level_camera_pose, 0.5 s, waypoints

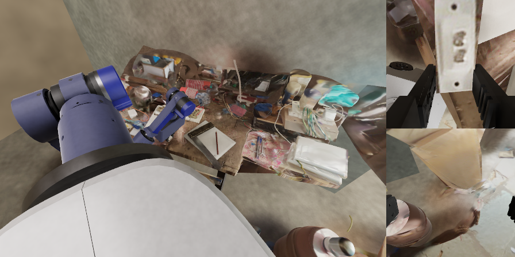R 744 709 -131, 69 59 42, 53 -2 -85, 82. L -110 677 539, -15 98 12, 65 1 76, 26. Base. Head 60 49. Camera 723, 0 75 66, 100 0 0
R686677217569559542553498415082 L473669385485598512565501576026 B500500500 E500500

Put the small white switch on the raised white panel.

L473665403493598521596500529000 B500500499 E499500
